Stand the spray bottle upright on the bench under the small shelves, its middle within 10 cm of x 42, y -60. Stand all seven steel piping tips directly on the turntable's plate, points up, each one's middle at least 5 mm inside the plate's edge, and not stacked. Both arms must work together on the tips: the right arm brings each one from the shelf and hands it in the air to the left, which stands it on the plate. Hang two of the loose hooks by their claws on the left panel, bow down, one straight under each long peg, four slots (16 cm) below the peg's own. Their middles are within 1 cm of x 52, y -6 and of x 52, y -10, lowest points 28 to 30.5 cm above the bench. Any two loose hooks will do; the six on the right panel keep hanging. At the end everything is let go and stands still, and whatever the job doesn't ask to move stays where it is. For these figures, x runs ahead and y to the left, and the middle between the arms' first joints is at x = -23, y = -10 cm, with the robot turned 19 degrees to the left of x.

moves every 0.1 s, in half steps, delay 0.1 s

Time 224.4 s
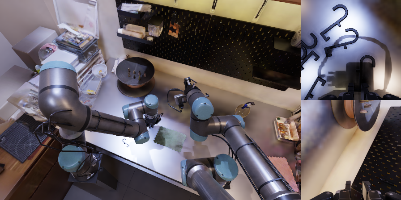C556 R553684399500554584471420552022 L504764372500600500595500531015

L500498500500500500486
L500500500500500500486
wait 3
L503462504500506498490
L506424509499512496490
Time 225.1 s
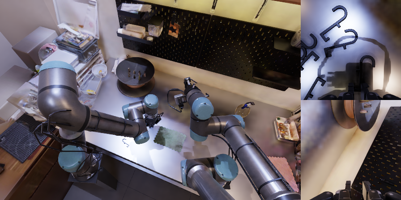C556 R553684399500554584471420552022 L504764373500600500595500531015

L513408522498526490490
L519404533497540484490
L523412542498550478490
L526422548497556476490
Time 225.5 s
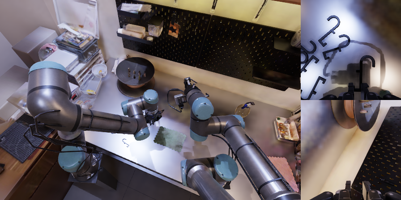C556 R553684399500554584471420552022 L505754374503600499597497522015

L529428551497560474490
L529432551497562474490
L529432553497562474490
L529434553497562474490
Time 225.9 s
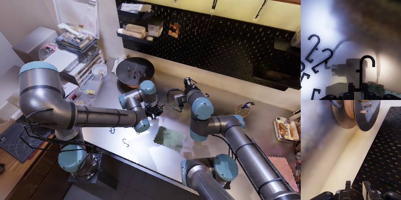C556 R553684399500554584471420552022 L509745380513599496599487498015

L529434553497562474490
L529434553495562475490
L529436551495562475490
L529438551495562475490
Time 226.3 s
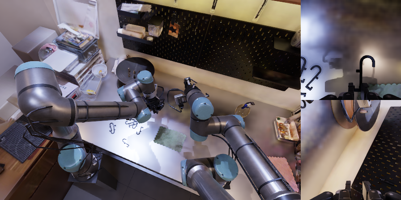C556 R553684399500554584471420552022 L512737386522597489593476473015

L529438551495562475490
L529438551496562472490
L529438551496562472490
L529438551496562472490
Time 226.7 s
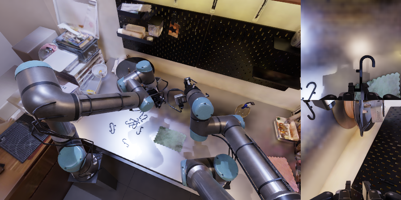C556 R553684399500554584471420552022 L516729392528594481580466451015

L527438552497562474490
L527436554495564475490
L529436551495564475490
L531434551495564475490
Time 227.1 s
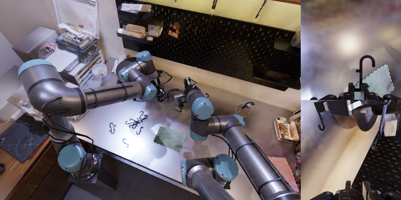C556 R553684399500554584471420552022 L520722398532590471560457433015

L538430549495562475490
L544426548495562475490
L562416543495562475490
L575408538495562475490
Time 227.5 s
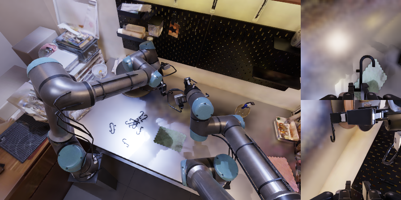C556 R553684399500554584471420552022 L524713404532586461536450421015

L596396530497560474490
L613388522497556474490
L591412515496542482490
L567440507498528488490
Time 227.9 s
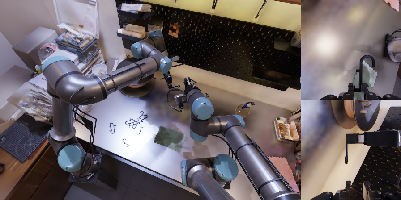C556 R553684399500554584471420552022 L535701408530582452510447416015

L537466503499516494490
L519486502499508496490
L510496500
L504500501
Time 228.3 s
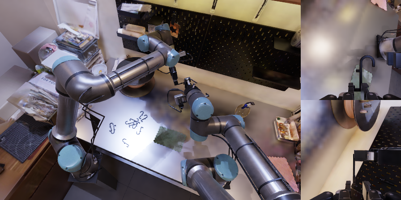C556 R553684399500554584471420552022 L541695409529581448500446416015

hold
hold
hold
hold
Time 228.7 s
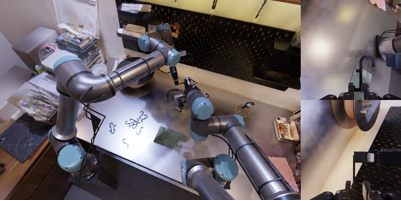C556 R553684399500554584471420552022 L541695409529580448499446416015

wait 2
R500506508
R499512515
R500516518
R498522523
R500522522
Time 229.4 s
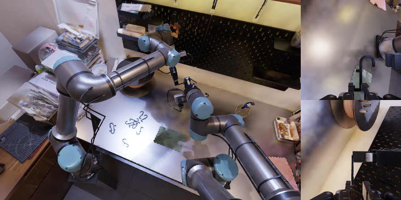C556 R553684401500554584471419552022 L541695409529580448499446416015

R500522520
R499518516
R499516516
R499514515
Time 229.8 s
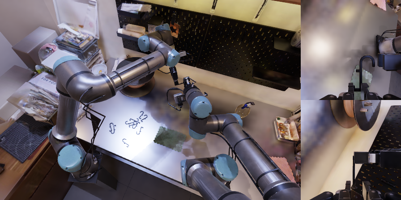C556 R553686403500554584471419552022 L541695409529580448499446416015

R501514514
R501514514
R501512514
R500512512
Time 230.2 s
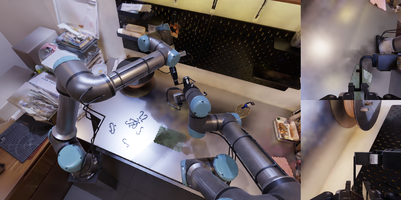C556 R553688405500554584471419552022 L541695409529580448499446416015

R500510512
R500510510
R500508510
R500508508
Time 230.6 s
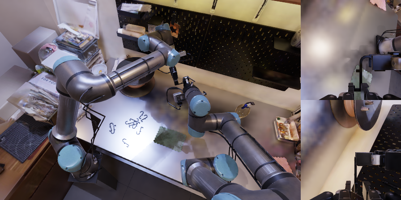C556 R553689406500554584471420552022 L541695409529580448499446416015

R500506508
R500506508
R500506508
R502506508
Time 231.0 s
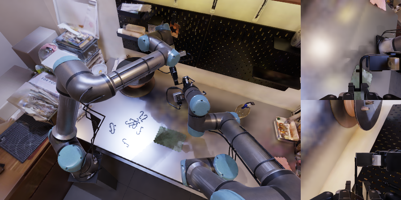C556 R553689407500554584471420552022 L541695409529580448499446416015

R502506508
R502506508
R500506508
R500506508
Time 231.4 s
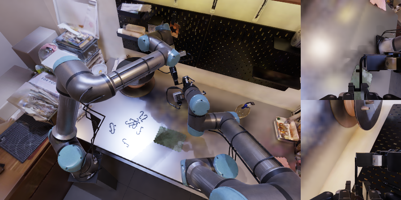C556 R553690407500554584471420552022 L541695409529580448499446416015

R500506508
R501504506
R501502504500500500477
R500502502500500500477
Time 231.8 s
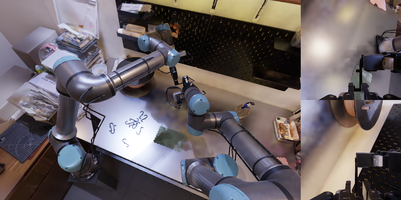C556 R553690408500554584471420552022 L541695409529580448499446416015

R500502502500500500477
hold
R500502502500500498493
R500502500498500498495
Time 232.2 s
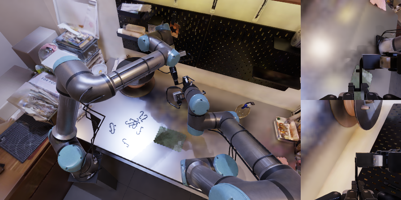C556 R553690408500554584471419552004 L541695409529580448499446416015

R500502500498500498495
R500502500498500500495
hold
hold
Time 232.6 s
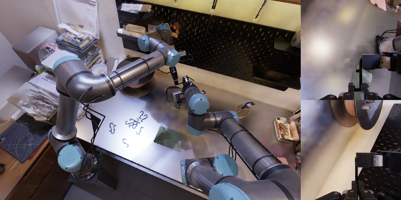C556 R553690409500554584471420552004 L541695409529580448499446416015

L502500498500500500514
L502500498500500500512
L502500498500500500512
L502500498500500500512
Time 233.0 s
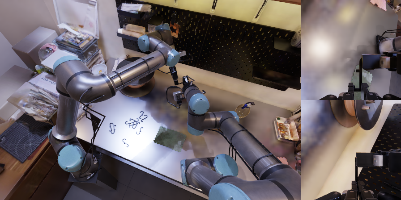C556 R553690409500555584471420552004 L541695409529580448499446416016

L487462517500500500511
L474424534
L444394536
L415380533
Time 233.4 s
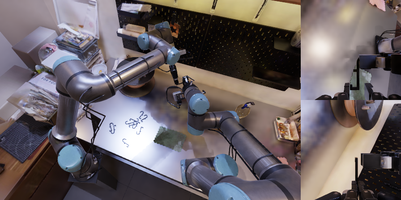C556 R553691409500555584471420552004 L540691410529580448499446416027

L392376522
L378372512
L401400505
L396402502
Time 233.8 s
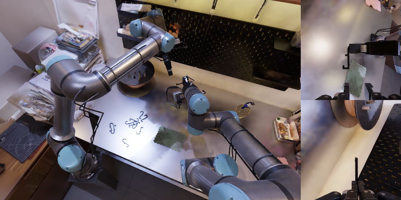C556 R553691409500555584471420553004 L529677413529580448499446416027

L392400499
L382390499
L371382497
L400408498
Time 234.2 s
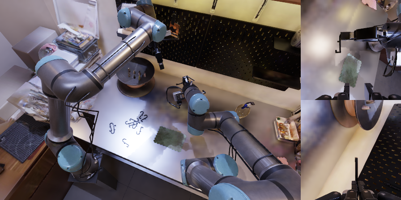C556 R553691408500555584471420553004 L517665413529580448499446416027

L428434498
L459462498
L478480500
L488488500
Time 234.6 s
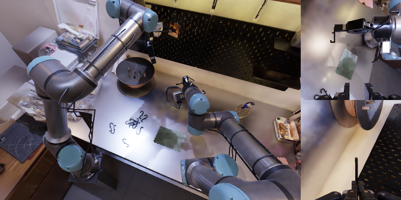C556 R553691408500555584471420553004 L507657413529580448499446416027

L492492502
L496496501
hold
hold
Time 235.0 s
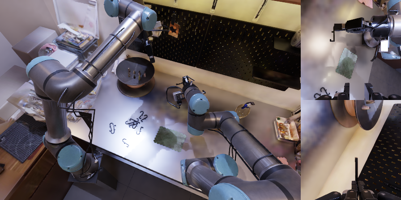C556 R553691409500555584471420552004 L506655413529580448499446416027

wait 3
R500500502
R501498506501504504495
R503494514502510508495
R507490525503516516495
R509486535505522524495
R511482545506528529495
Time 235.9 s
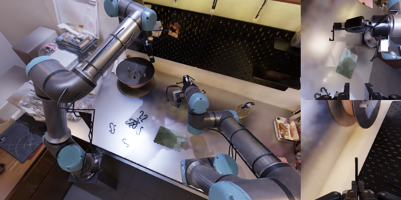C556 R553690410501554584476419553004 L506656413529580448499446416027

R515478554507534537495
R517476564509538543495
R518474572512542549495
R520474580513546555495
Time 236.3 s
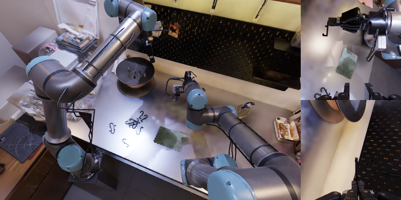C556 R555687416505552585495415552004 L506656413529580448499446416027

R523474585516550560495
R524476591519554564495
R525478595520556567495
R526480599522556569495
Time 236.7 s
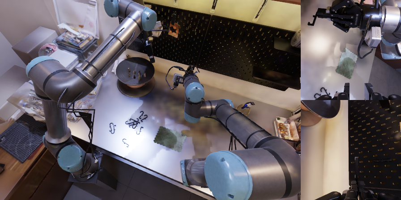C556 R558684426510549587525414545004 L506656413529580448499446416027

R524484599525556573495
R524488601527556574495
R524492599529556576495
R524496597529554576495
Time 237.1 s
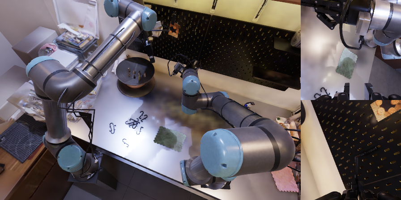C556 R561682438517544588558423527004 L506656413529580448499446416027

R523500595531552575495
R522502591531550573495
R522506587533548571495
R521510584532546569495
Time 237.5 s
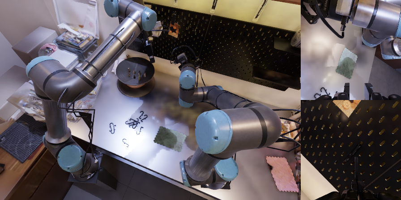C556 R564682449524539589583444502004 L506655413529580448499446416027

R518512578532544567495
R516516572531540563495
R515516564530536557495
R513516556527532552495
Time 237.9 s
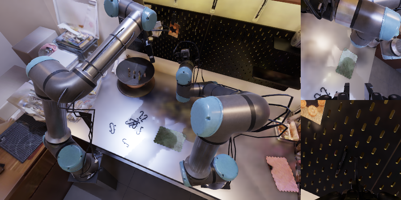C556 R567683459530535589593470480004 L506655413529580448499446416027

R512516549525526544495
R510516539520522537495
R506514531516518529495
R504510522513512522495
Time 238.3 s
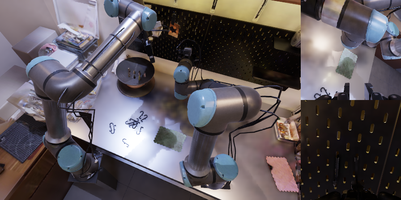C556 R568684465534532588594491467004 L506655413529580448499446416027

R501508514507508515495
R500504508506504509495
R499504504
R498502502
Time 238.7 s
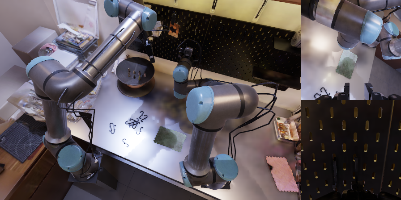C556 R569685467536531588593500463004 L506656413529580448499446416027

hold
hold
hold
hold
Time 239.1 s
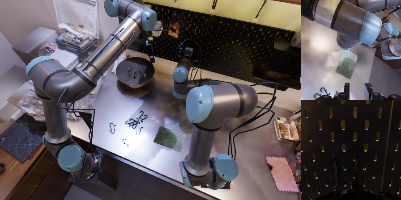C556 R569685467536531588593501462004 L506655413529580448499446416027

hold
R500500502
R503500504
R503500505
R504500507
R504500507
R506500509
R505500507
R505502507
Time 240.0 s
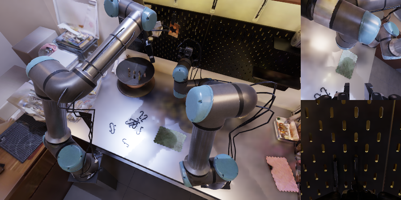C556 R569685468536531588593501463004 L506655413529580448499446416027

R505502507
R505502507
R504502507
R504502507
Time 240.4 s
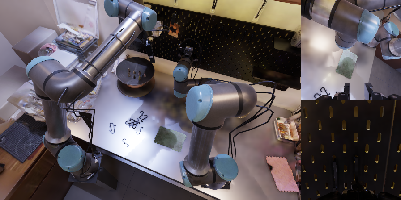C556 R569685469536531588593501463004 L506656413529580448499446416027

R504502507
R505502507
R505502507
R505502507
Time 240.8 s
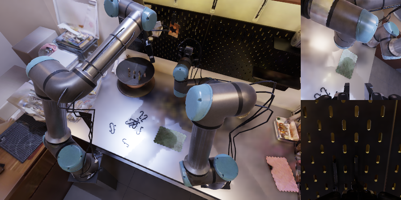C556 R569686470536531588593501463004 L506656413529580448499446416027

R505502505
R503502505
R503502504
hold
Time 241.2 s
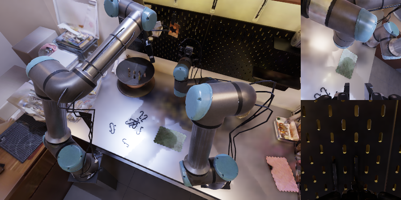C556 R570686470536531588593501463004 L506656413529580448499446416027

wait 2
R503500504
R505502507
R506502509
R504502511
R504502509
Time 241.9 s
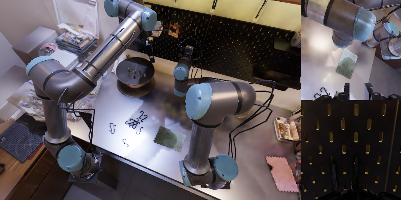C556 R570686471536531588593501462004 L506656413529580448499446416027

R504502507
R504502507
R504502507
R503502505
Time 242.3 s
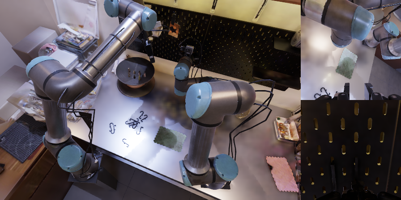C556 R571686472536531588593501462004 L506656413529580448499446416027

R503502504
R500500502
R500500502
R500502500
R500504500
R500506500
R500506498
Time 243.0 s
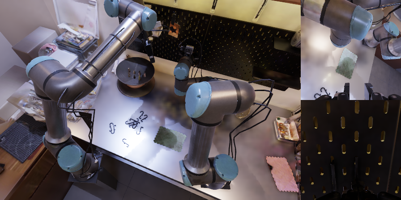C556 R571687473535531588593501463004 L506656413529580448499446416027

R500508498
R500510498
R499512496
R499512496
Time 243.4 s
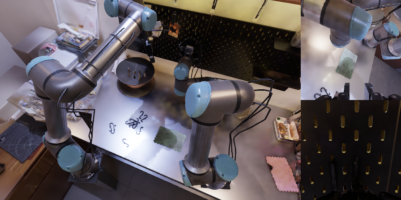C556 R571687473536530588593501463004 L506656413529580448499446416027

R499510496
R499506496
R500504498
R500504498
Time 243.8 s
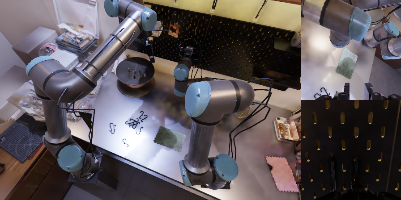C556 R571688473536531588593501463004 L506656413529580448499446416027

hold
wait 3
R500500500498500500518
R500500500498500498518
R500500500498500498518
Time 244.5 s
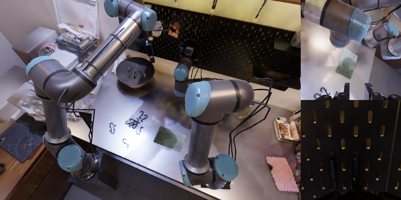C556 R571689472536531588593501462004 L506656413529580448499446416027

R500500500498500498518
R494492489500500500506
R490488480
R486484470
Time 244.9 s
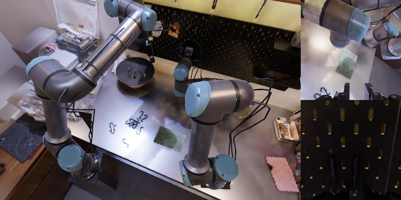C556 R571689472536531588593500462022 L506656413529580448499446416027

R485482464
R485482464
R485484464
R488486470
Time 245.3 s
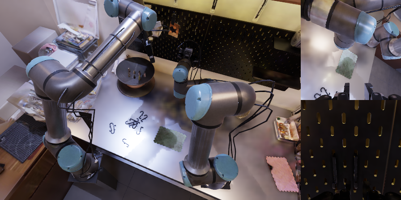C556 R569688468536531588593500462022 L506656413529580448499446416027

R480472451496500503500
R472456432495500503500
R476460442495500503500
R483468454
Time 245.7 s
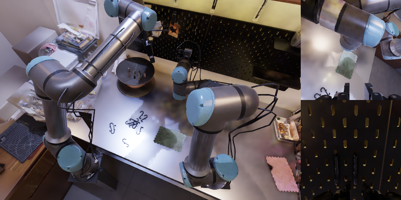C556 R567685463536533588593500462022 L506656413529580448499446416027

R490480471
R495488485
R496492493
R499494496
